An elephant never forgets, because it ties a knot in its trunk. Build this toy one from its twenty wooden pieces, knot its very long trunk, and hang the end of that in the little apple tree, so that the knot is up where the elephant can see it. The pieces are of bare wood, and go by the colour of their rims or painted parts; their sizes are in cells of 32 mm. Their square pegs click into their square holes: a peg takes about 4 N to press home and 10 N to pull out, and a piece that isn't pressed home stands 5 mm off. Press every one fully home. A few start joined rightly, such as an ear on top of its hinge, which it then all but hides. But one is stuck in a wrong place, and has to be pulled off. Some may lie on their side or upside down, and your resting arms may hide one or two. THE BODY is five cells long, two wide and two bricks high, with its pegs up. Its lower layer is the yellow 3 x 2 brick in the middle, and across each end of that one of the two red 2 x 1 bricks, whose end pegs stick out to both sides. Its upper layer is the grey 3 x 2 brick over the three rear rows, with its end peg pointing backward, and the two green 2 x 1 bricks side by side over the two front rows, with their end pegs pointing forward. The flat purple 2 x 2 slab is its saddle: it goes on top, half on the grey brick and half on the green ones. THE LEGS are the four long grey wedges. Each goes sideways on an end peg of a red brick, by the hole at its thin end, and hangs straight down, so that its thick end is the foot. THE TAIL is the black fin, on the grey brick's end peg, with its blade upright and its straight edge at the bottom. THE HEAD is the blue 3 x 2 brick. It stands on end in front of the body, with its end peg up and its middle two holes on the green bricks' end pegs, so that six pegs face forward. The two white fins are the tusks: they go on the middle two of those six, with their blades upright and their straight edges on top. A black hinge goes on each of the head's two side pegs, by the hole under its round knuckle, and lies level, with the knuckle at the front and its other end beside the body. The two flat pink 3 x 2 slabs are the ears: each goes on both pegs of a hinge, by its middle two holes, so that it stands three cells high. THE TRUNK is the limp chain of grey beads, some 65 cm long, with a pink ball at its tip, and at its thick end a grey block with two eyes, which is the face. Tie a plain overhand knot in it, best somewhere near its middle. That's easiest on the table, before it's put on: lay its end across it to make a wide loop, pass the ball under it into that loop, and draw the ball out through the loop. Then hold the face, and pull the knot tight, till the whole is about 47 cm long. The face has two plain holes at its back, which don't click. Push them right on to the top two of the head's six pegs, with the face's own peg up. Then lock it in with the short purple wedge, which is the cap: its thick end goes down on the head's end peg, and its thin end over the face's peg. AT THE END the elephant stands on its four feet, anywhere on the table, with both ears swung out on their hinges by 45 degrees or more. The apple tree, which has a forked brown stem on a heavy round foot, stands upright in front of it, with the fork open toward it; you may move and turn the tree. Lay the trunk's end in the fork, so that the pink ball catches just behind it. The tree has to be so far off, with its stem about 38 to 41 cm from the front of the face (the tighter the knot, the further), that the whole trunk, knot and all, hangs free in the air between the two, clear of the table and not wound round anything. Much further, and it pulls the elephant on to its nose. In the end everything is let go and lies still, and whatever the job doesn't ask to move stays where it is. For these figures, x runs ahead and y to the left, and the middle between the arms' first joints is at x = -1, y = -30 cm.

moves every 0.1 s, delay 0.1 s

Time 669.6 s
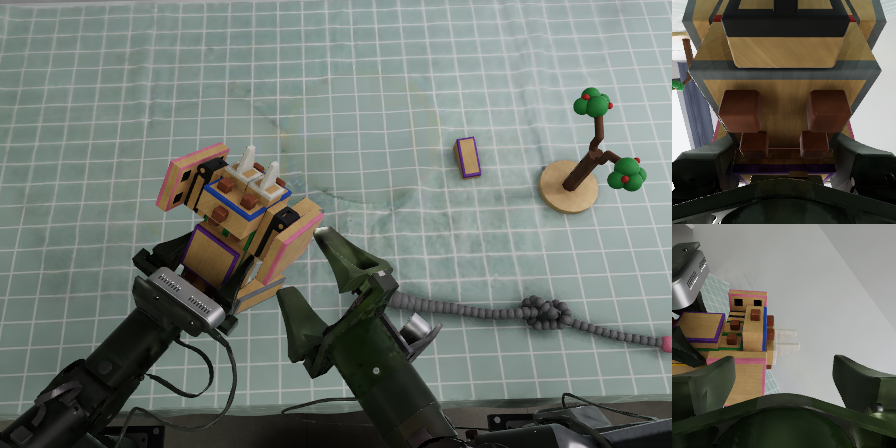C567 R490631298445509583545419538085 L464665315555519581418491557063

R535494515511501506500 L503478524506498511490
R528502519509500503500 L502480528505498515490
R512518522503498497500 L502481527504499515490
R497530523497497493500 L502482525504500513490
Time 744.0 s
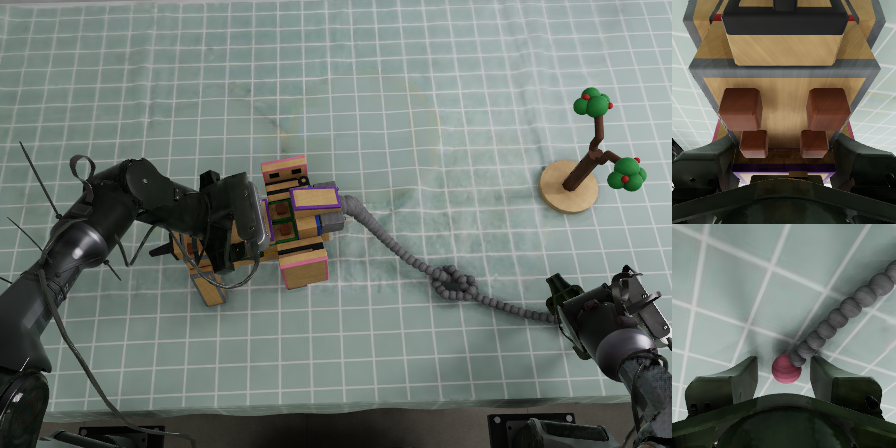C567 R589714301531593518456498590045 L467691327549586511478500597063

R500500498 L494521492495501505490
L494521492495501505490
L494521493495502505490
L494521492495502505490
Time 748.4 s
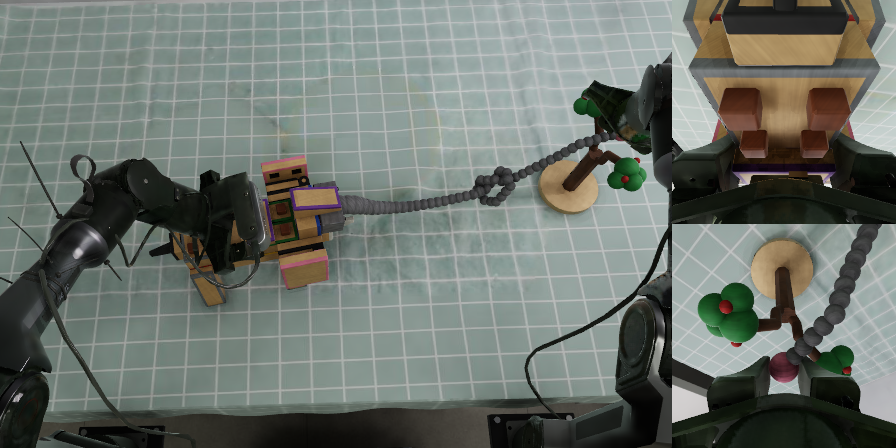C567 R597669359524589537422495562024 L467691327549586511478500597063

R528515508496497500490 L494520493495501504490
R519520505495497501490 L494520493495502505490
R510515504497498501490 L494520493495502505490
R504512503498499501490 L494520493495501504490
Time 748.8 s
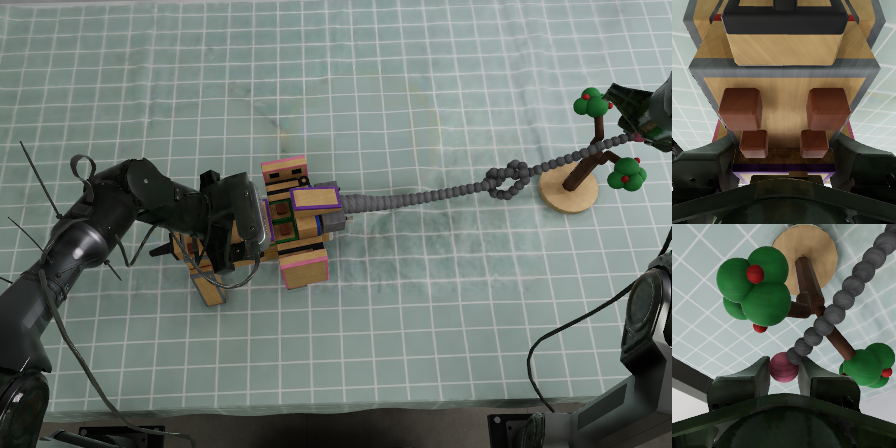C567 R605675361522592532419499559024 L467691327549586511478500597063

R501510502 L494520493495501504490
R500511501499500500490 L494520493495502505490
R499512502 L494520493495502505490
R499511502499500500490 L494520493495501504490
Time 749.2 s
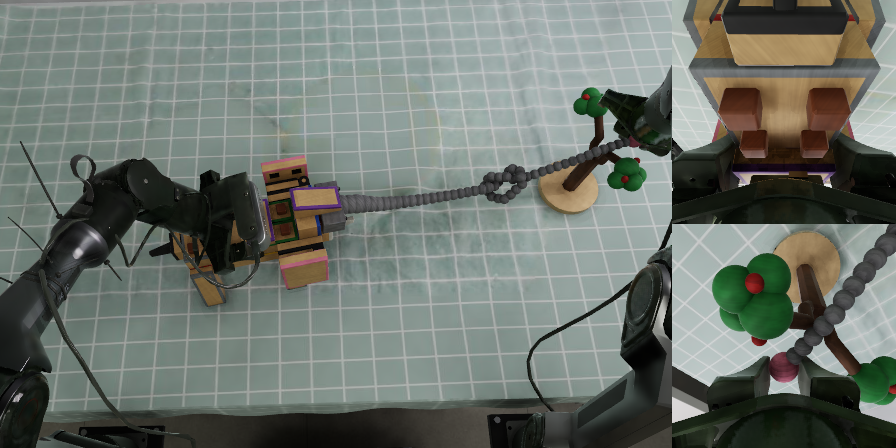C567 R604677361521593531419499558024 L467691327549586511478500597063

R499513500 L494520493495501504490
R499514499498501501490 L494520493495501505490
R500513498 L494520493495502505490
R501514497497501501490 L494520493495501504490
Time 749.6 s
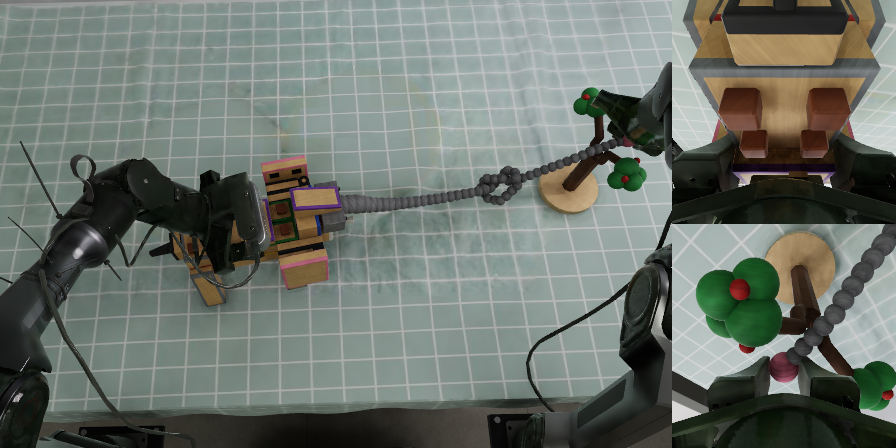C567 R603679362521592532419498558024 L467691327549586511478500597063

R501514497497501501490 L494520493495501504490
R502513497497501500490 L494520493495502505490
R503510497 L494520493495501505490
R503509496 L494520493495501504490
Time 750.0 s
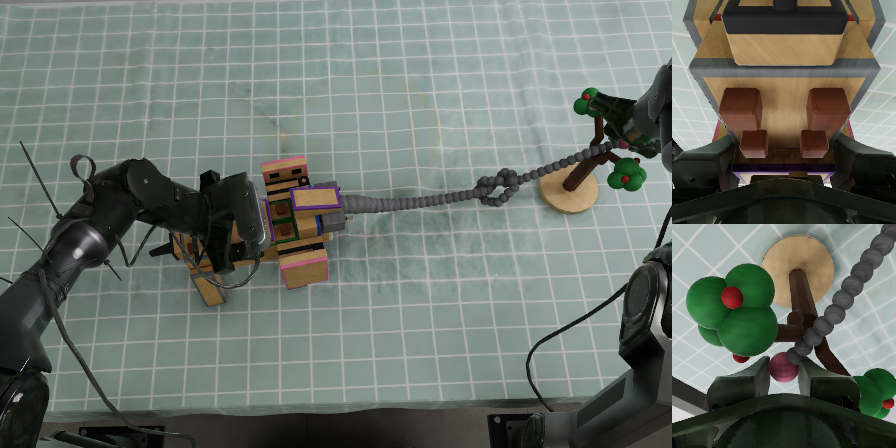C567 R602680362520593532419498558024 L467691327549586511478500597063

R503507496 L494520493495501504490
R503507496 L494520493495502505490
R503507496 L494520493495502505490
R503507496 L494520493495501504490
R503506496 L494520493495501504490
R503506496 L494520493495502505490
R503506497 L494520493495502505490
R503505497 L494520493495501504490
R503505497 L494520493495501504490
R503505497 L494520493495501505490
R503504497 L494520493495502505490
R503504497 L494520493495501504490
R503504497 L494520493495501504490
R503504497 L494520493495502505490
R503504497 L494520493495502505490
R502504497 L494520493495501504490
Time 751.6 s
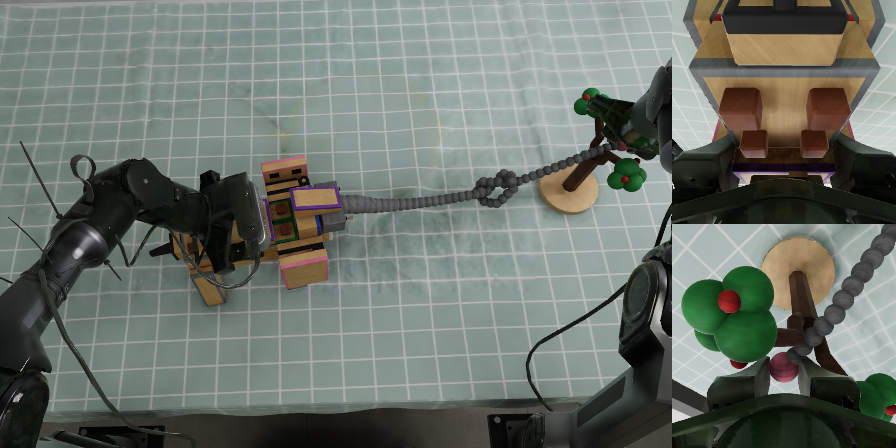C567 R602682362520593531419498558024 L467691327549586511478500597063

R502503497 L494520493495501504490
R502502498 L494520493495502505490
R502501498 L494520493495502505490
R501501498 L494520493495501504490
R501501498 L494520493495501504490
R501501499 L494520493495502505490
R501501499500501502490 L494520493495502505490
R501501499500502504490 L494520493495501504490
R501501499501503508490 L494520493495501504490
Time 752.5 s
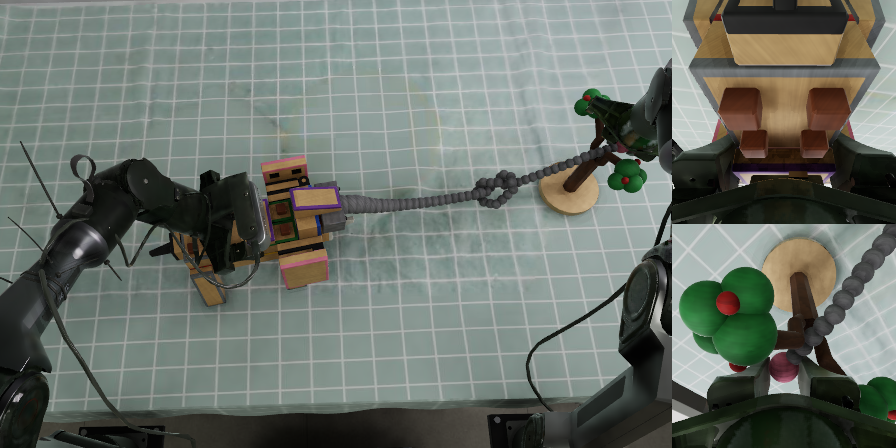C567 R603682361520593530419498559024 L467691327549586511478500597063

R501500499502504511490 L494520493495502505490
R500499501503505513490 L494520493495502505490
R500498501504505513490 L494520493495501504490
R499497502504505513490 L494520493495501504490
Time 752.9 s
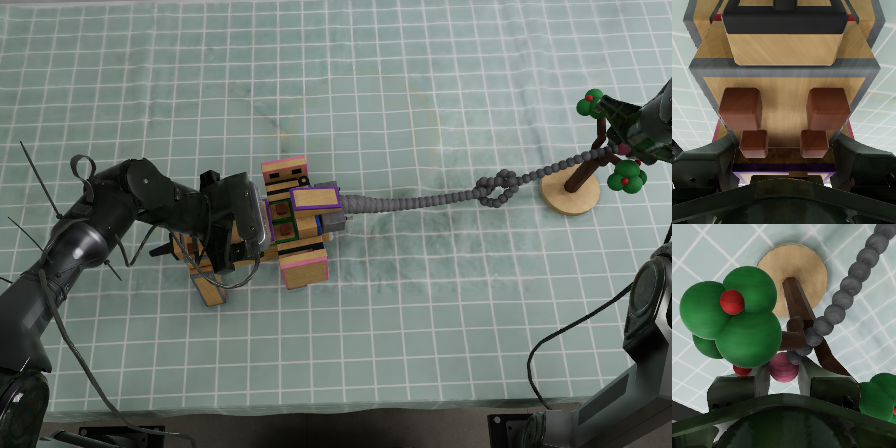C567 R603683361511595530423489563024 L467691327549586511478500597063

R498497503504505514490 L494520493495501505490
R498496504505505514490 L494520493495502505490
R498495505505505513490 L494520493495501504490
R498494505505505513490 L494520493495501504490
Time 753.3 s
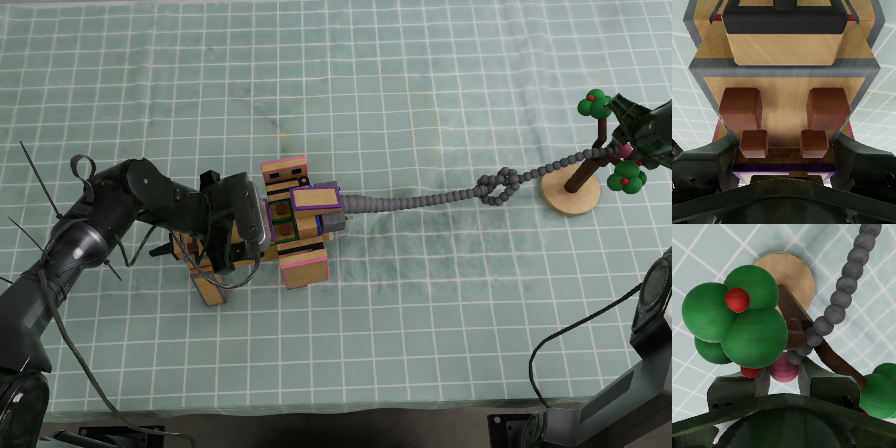C567 R603685360498595531431476568024 L467691327549586511478500597063

R498493506505505513490 L494520493495502505490
R499492506506504511490 L494520493495502505490
R499491506506503509490 L494520493495501504490
R499491506505502505514 L494520493495501504490
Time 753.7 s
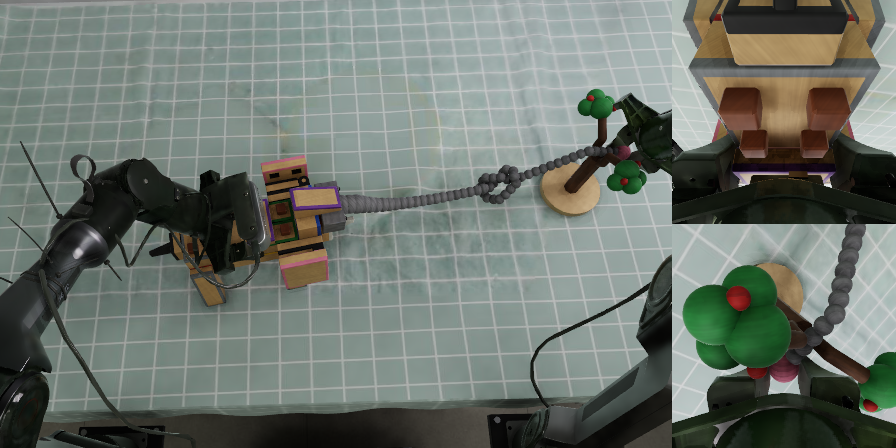C567 R603685360489594533437468571024 L467691327549586511478500597063

R499492506504501503505 L494520493495501505490
R500493506503500501500 L494520493495501505490
R500493506503500501500 L494520493495501504490
R500493505503500501500 L494520493495501504490
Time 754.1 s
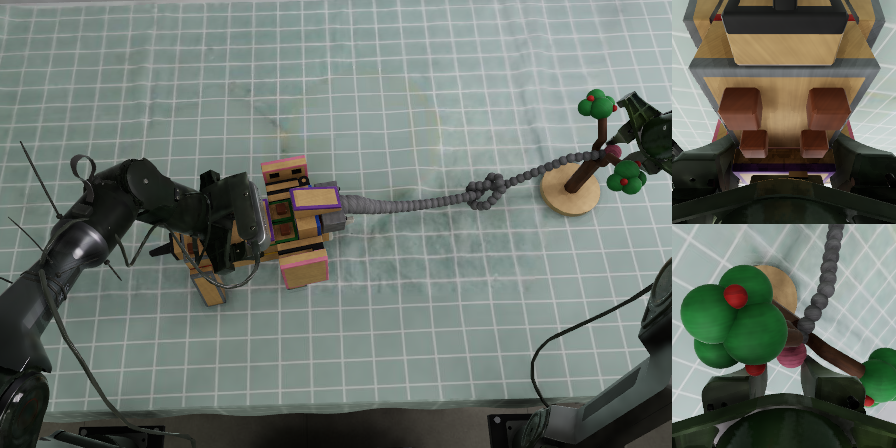C567 R602685360486593534439465571028 L467691327549586511478500597063

R501493505503500500500 L494520493495502505490
R501493506503500500500 L494520493495501505490
R500493506503500500505 L494520493495501504490
R500493505503500500505 L494520493495501504490
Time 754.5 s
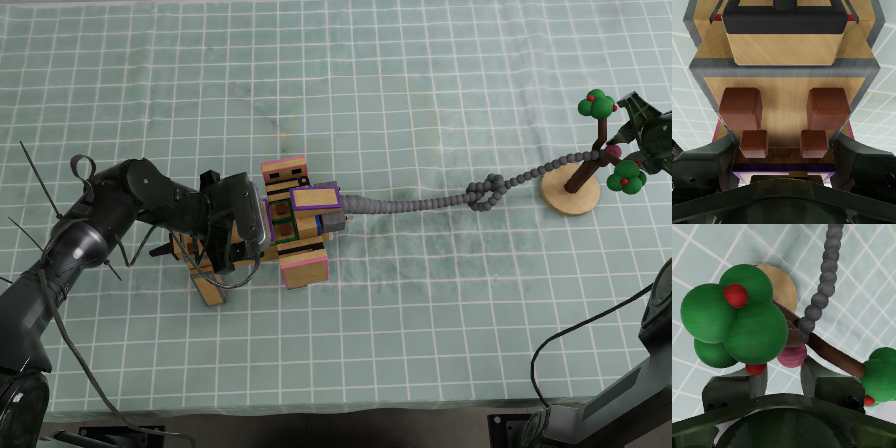C567 R602685360486593534439465571030 L467691327549586511478500597063

R500493505503500500500 L494520493495502505490
R500493505 L494520493495502505490
R500493505 L494520493495501504490
R500493505 L494520493495501504490
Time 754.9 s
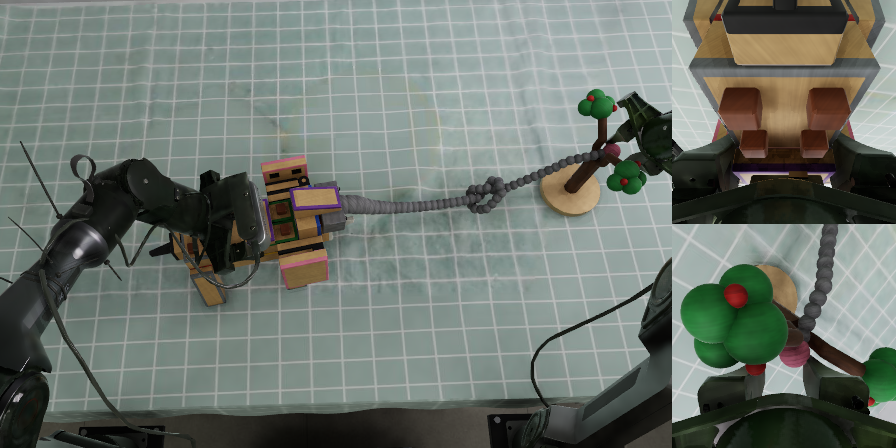C567 R602685360486593534439465571033 L467691327549586511478500597063

R500493505503500501506 L494520493495502505490
R500493505503500501506 L494520493495502505490
R500494505 L494520493495501504490
R500494505 L494520493495501504490
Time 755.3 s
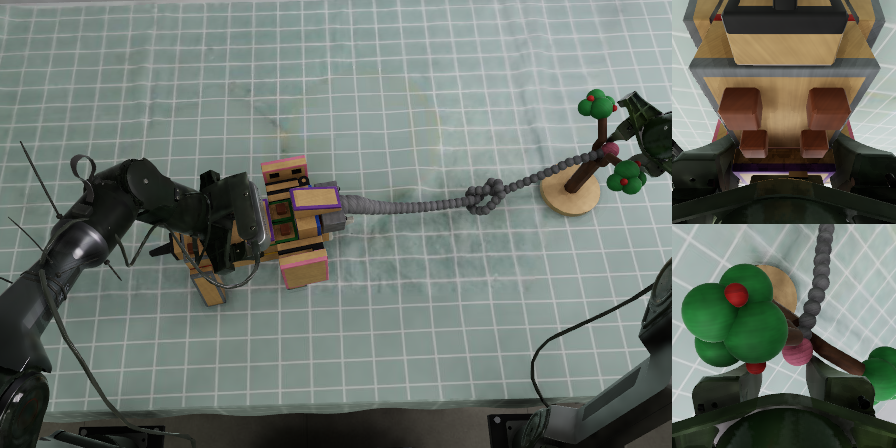C567 R602685360486593534440465571038 L467691327549586511478500597063

R500494505 L494520493495502505490
R500494505 L494520493495502505490
R500494505 L494520493495501504490
R500496504 L494520493495501504490
R500498502 L494520493495502505490
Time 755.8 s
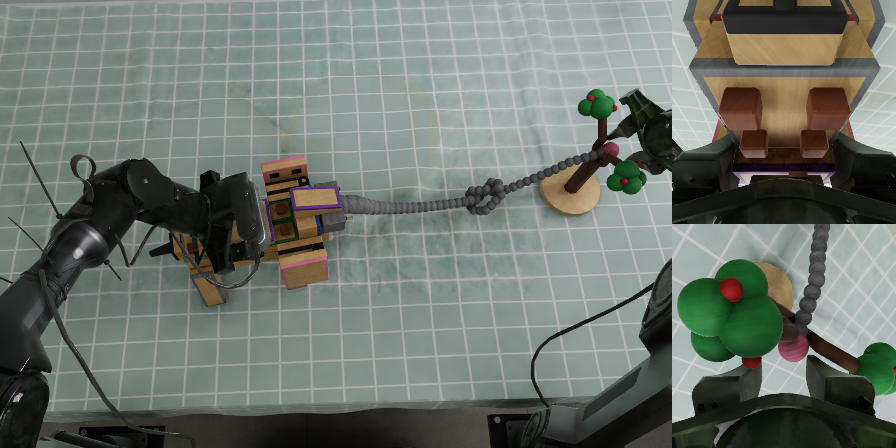C567 R602684361486592535440464571038 L467691327549586511478500597063

R500498501 L494520493495501505490
L494520493495501504490
R500499501 L494520493495501504490
R499499501 L494520493495502505490
R499498501 L494520493495502505490
R500499501 L494520493495501504490
R500499501 L494520493495501504490
R499499501 L494520493495502505490
R499499501 L494520493495502505490
R499499501 L494520493495501504490
R500499502 L494520493495501504490
R499499501 L494520493495501505490
R500499501 L494520493495501505490
L494520493495501504490
L494520493495501504490
L494520493495502504490
L494520493495502505490
L494520493495501505490
L496515495497501503490
L498510497498501502490
L499507498498501502490
L500504499499500501490
R502497501501500498500 L500504499499500501515
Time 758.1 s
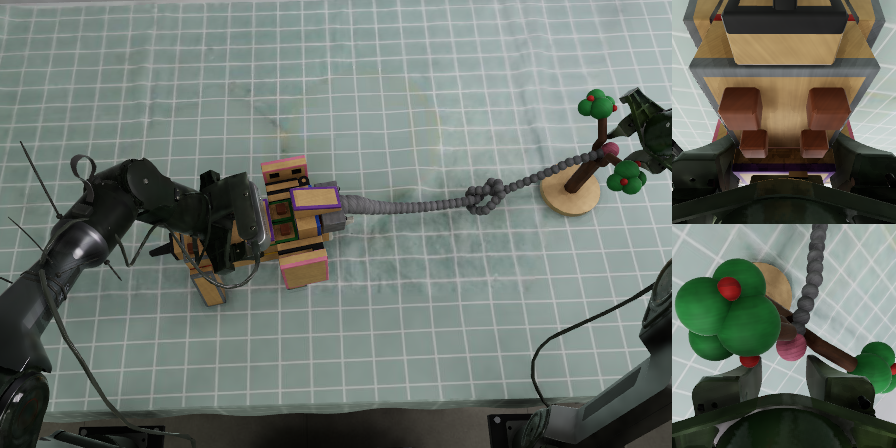C567 R602683361485592536440463571038 L467691327549586511478500597063

R504495502501500496500 L499505499499500501515
R510488503502500492500 L499504499499500501512
R515481504503500488500 L499504498
R520473505504501484500 L497498498
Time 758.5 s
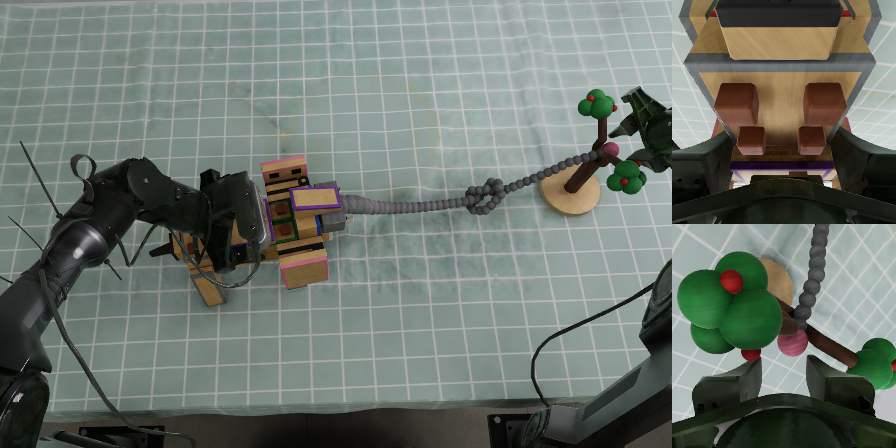C567 R604682361488592536438464570038 L467690328549586512478499597076

R524467505505501481500 L495492497
R524463506506501479500 L492482497499500501500
R524461506506501479500 L488474495
R519466505506501484500 L488471497499501502500
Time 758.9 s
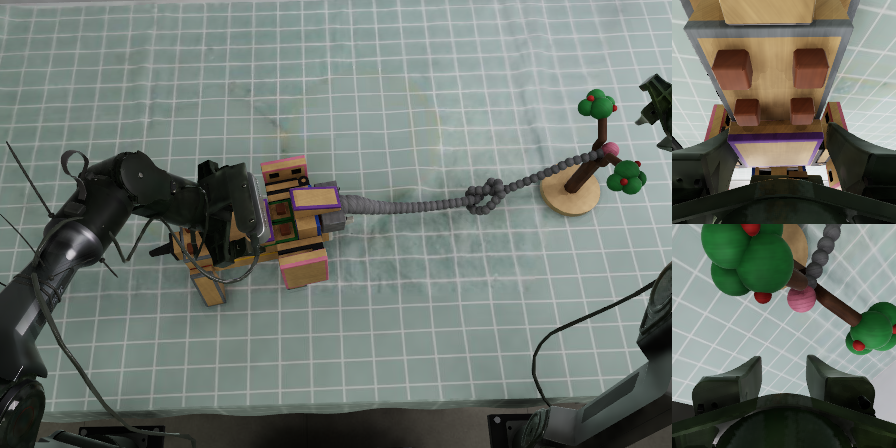C567 R612673363508591541432475569038 L467683329550585515477496597076

R513471504506501488500 L489471499501502502500
R507481503504501493500 L497480505506506501500
R503487502503501496500 L504489510509509500500
R501491502502501497500 L511496513512513500500
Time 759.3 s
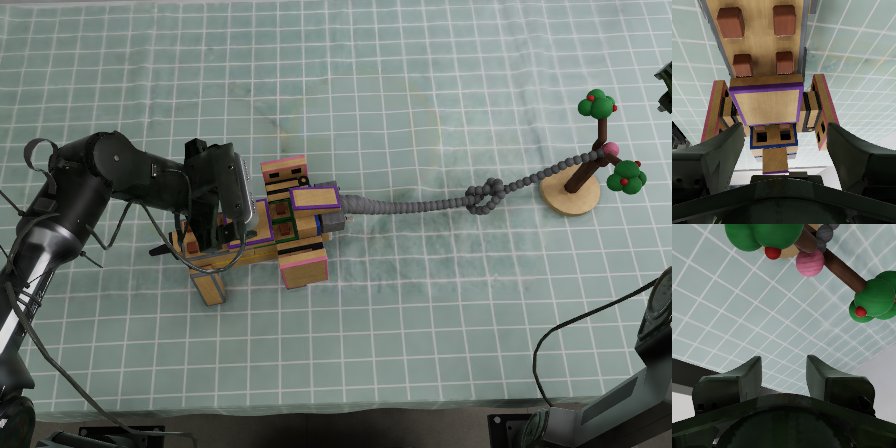C567 R616668364516588544430478568038 L467673331552584519480490598077

R500492502502501498500 L516499516514514500500
R500492502502500498500 L520501519516514499460
R500492502 L521503520516514499460
R500493501 L518508517513511500460
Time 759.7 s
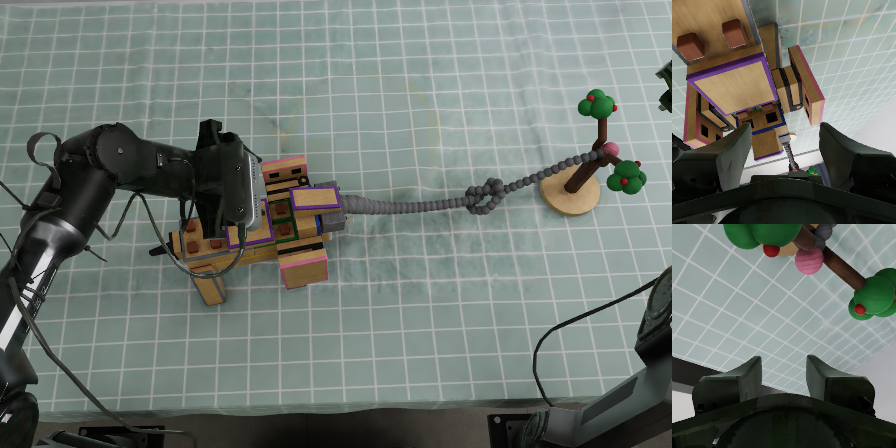C567 R616668364516588545430478568038 L472669337557578527497469595043

R500493501 L514512513509509501460
R500493502 L508522508504505501470
R499493502 L504529504501503501489
R499493502 L501534501
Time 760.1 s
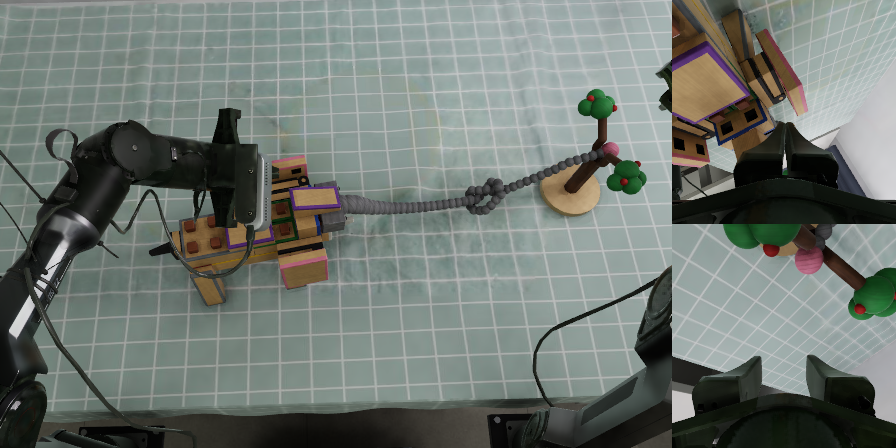C567 R616667364516588545430478568038 L476670341560574532503458591000

R499493502 L499536499497501502500
R499493502 L499530500496500502500
R499493502 L498525502496500502500
R500493501 L498520507496500502500
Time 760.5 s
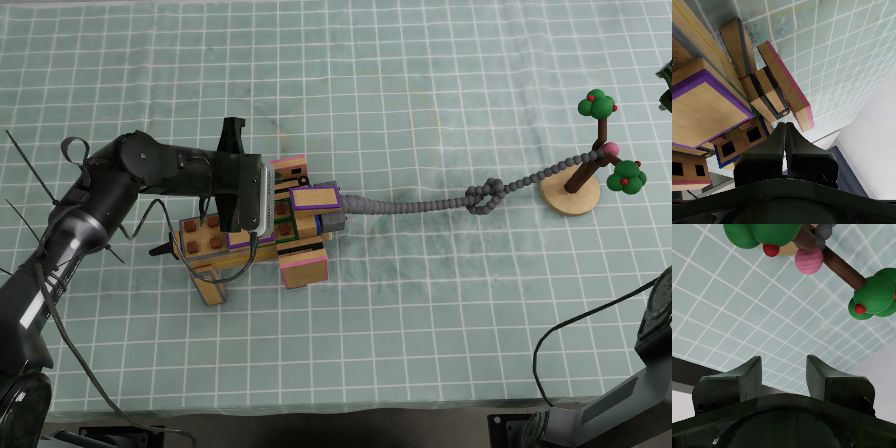C567 R616667364516588545430478568038 L476675342560574532504458591000

R500493501 L497517513496500502500
R500493501 L498514519497500502500
R500494501 L499512522497501502500
R500494501 L501512523497500502500
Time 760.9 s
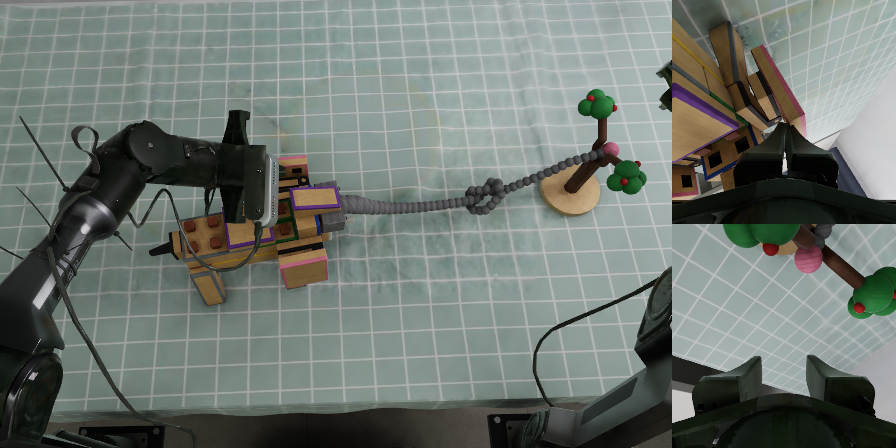C567 R616667364516588545430478568038 L477676347560574530505459591000

R500494501 L503512524497499502500
R500494501 L506512521497499502500
R500494501 L508512519497498502500
R500494501 L506513513497498502500
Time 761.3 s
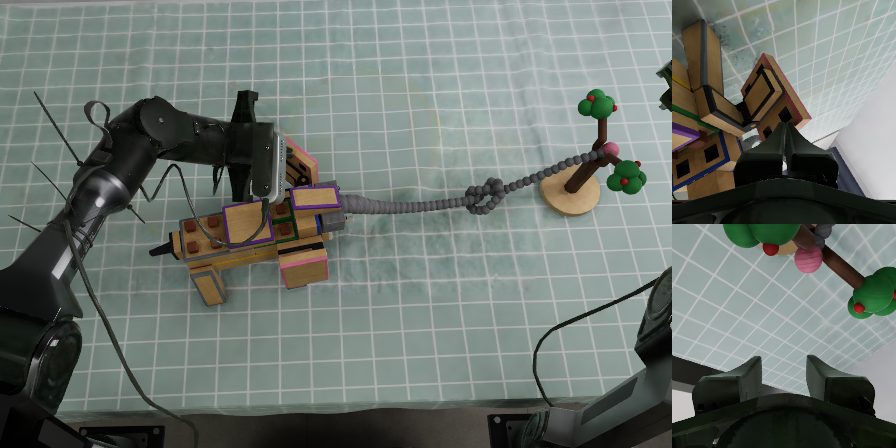C567 R616667364516588545430478568038 L480676354560574531504458591000

R500495501 L504515507497499503500
R500497501 L499512501497500503500
L495509499496500503500
L493504497496500503500
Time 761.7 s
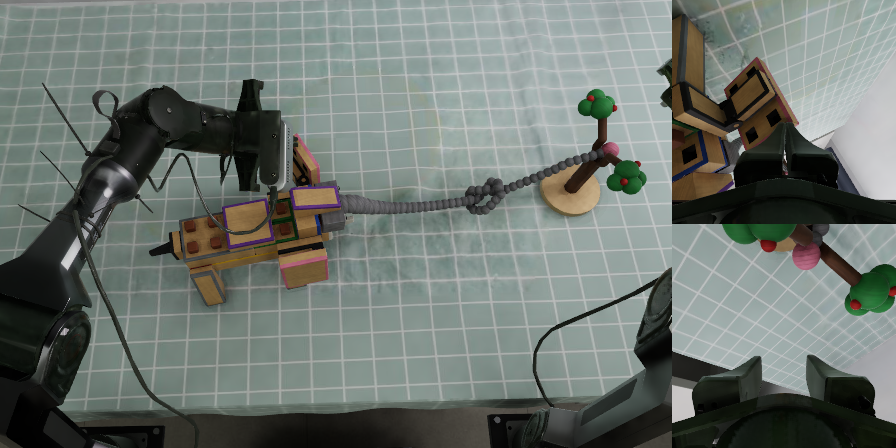C567 R616666365517587546430478568038 L481675356560573532503458591000

L493501496496500503500
L493500495496500502500
L493499495496501502500
L492499495497500502500
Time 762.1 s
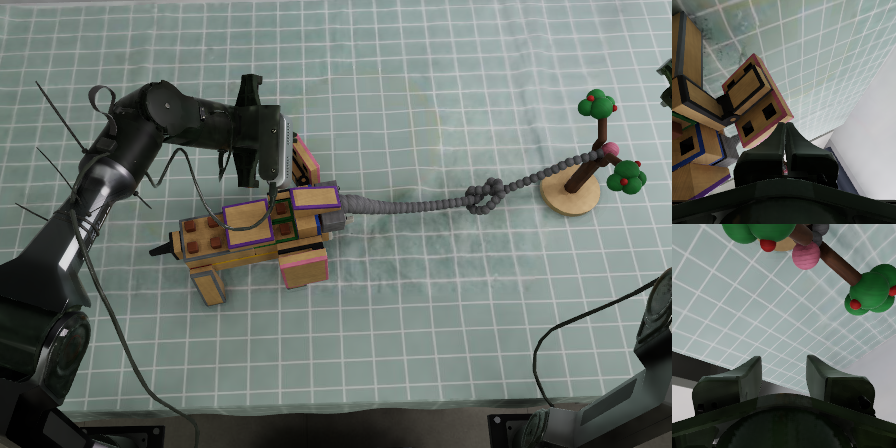C567 R616666365517587546430478568038 L481672356560574532504458591000

L492499496497500502500
L493500497497500503500
L493500497496500503500
L493503497496500503500
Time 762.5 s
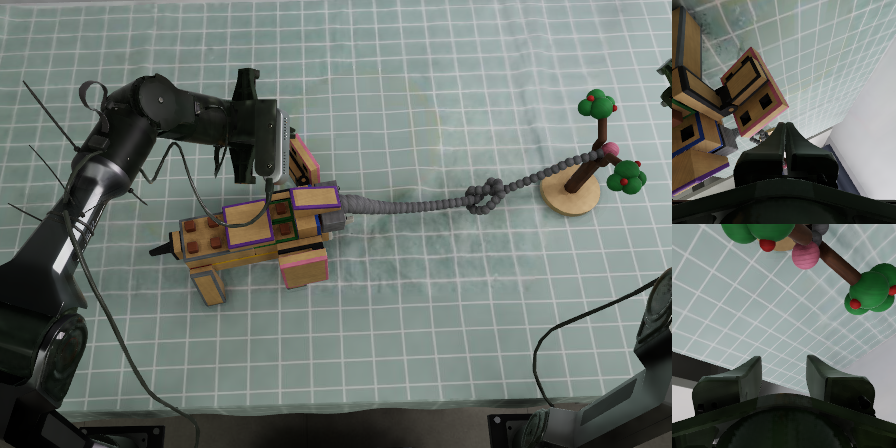C567 R616666365517587546430478568038 L480669356560573532504458591000

L494506497496500502500
L494509497497500502500
L494509498497500502500
L494509498497499502500
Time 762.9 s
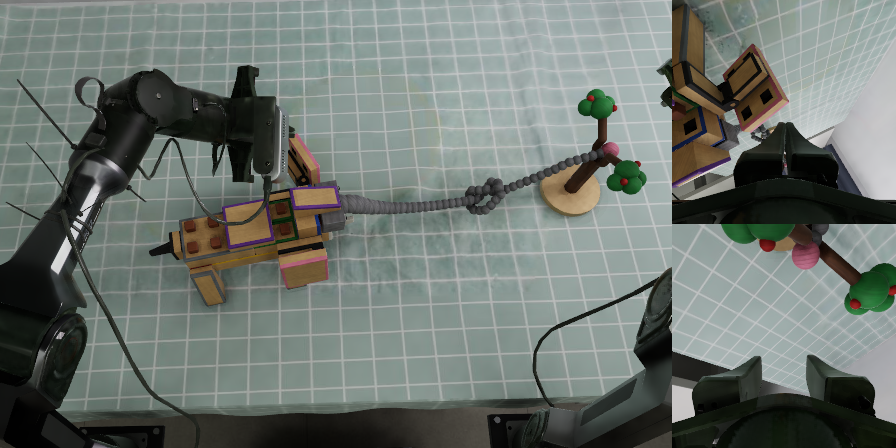C567 R616666365517587546430478568038 L480667356560574531504459591000

L494510498497499502500
L494510498497500502500
L494510498497500502500
L494510498497500502500
L495510498497500502500
L495510497497500502500
L496510497497500502500
L496510497497500502500
L496510497497500502500
L496510497497500502500
L496510497497500502500
L496508498497500502500
L497506499
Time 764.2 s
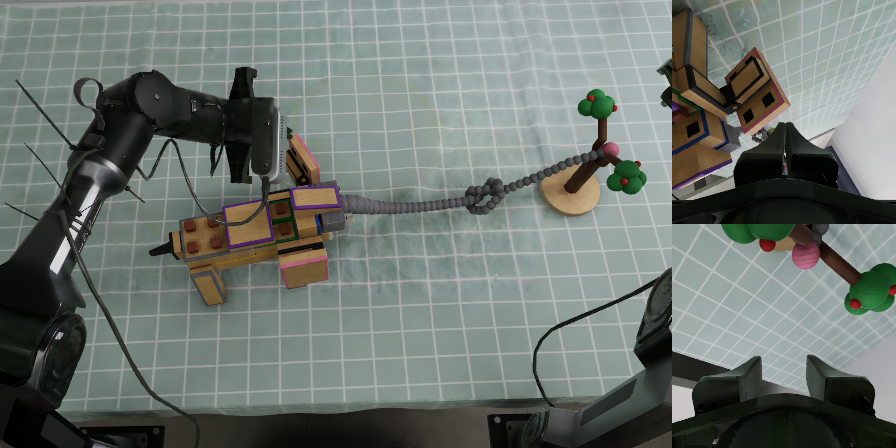C567 R616666365517587546430478568038 L479668355559575530505459591000

L499504500
L500503500
L500503500
L500503500
L504497497
L507491493498500501500
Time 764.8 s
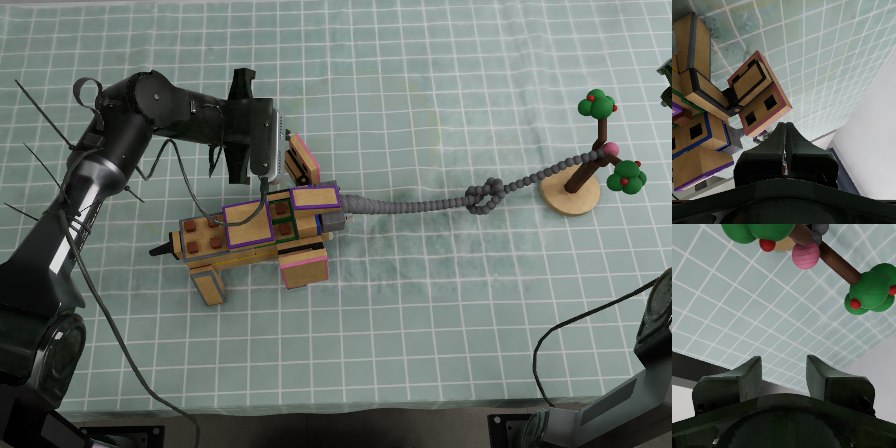C567 R616666365517587546430478568038 L479669355559575530505460592000

L513477482497499502500
L519465472496498503500
L516467462496497504500
L510476457495496505500
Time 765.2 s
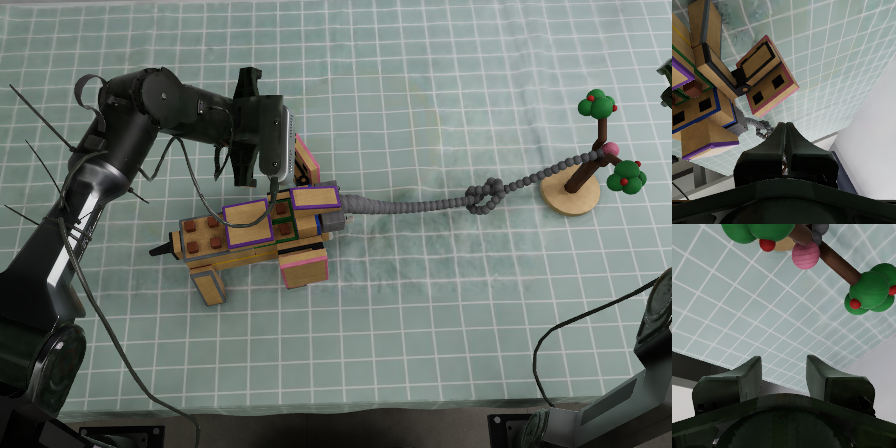C567 R616666365517587546430478568038 L482663349556578527504464593000

L504485459495496505500
L499496459495495506500
L495504458495494506500
L494506459496494506500
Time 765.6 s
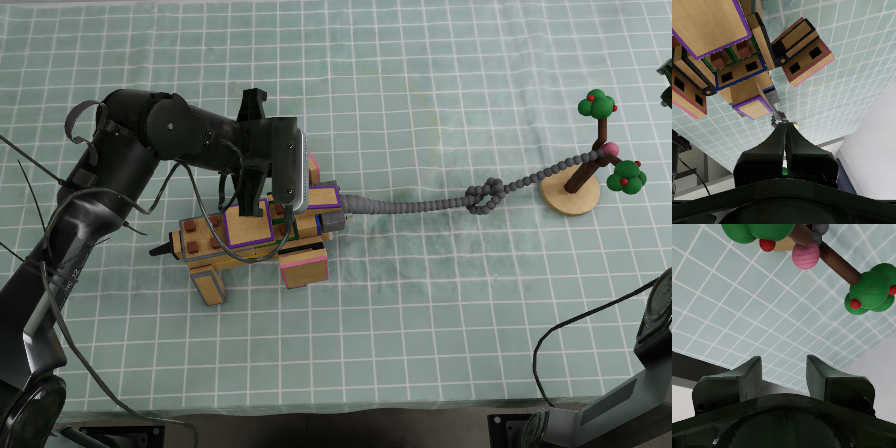C567 R616666365517587546430478568038 L483658334549583525501471596000

L494516465497495505500
L494525471498495504500
L496525480500496503500
L499527489501497501500
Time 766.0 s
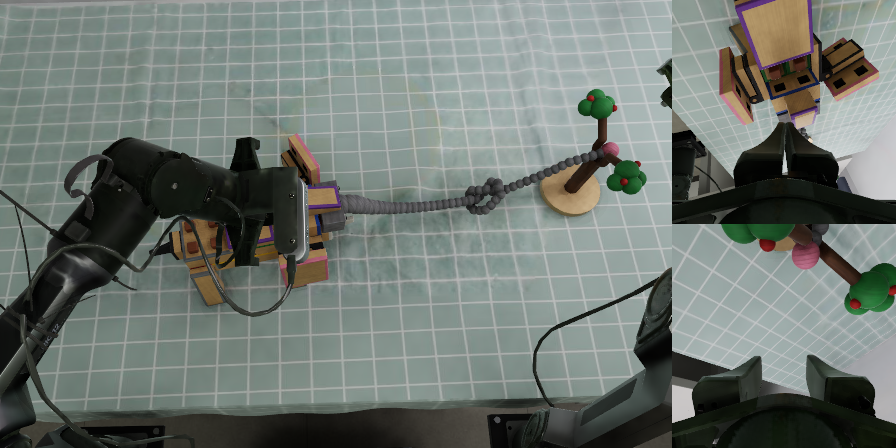C567 R616666365517587546430478568038 L481663323543587523498475597000

L500528493
L502528497
L504525499
L505520501503501499500
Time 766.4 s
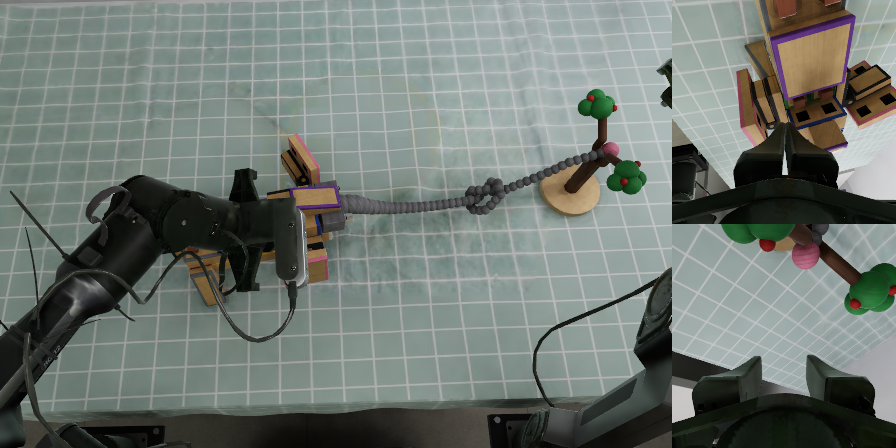C567 R616666365517587546430478568038 L479674319540588524495476597000

L506517501503501499500
L507512499
L507507498
L508503492
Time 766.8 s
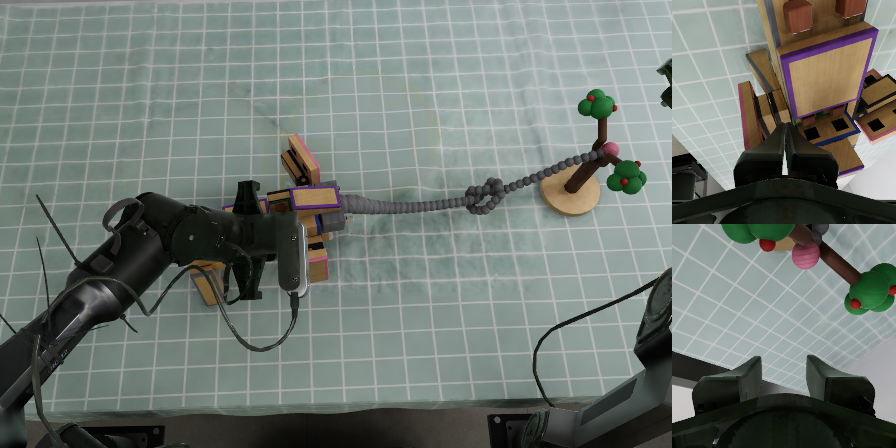C567 R616666365517587546430478568038 L479680319540588525496475597000

L509501486
L512499482
L514499479
L518500479
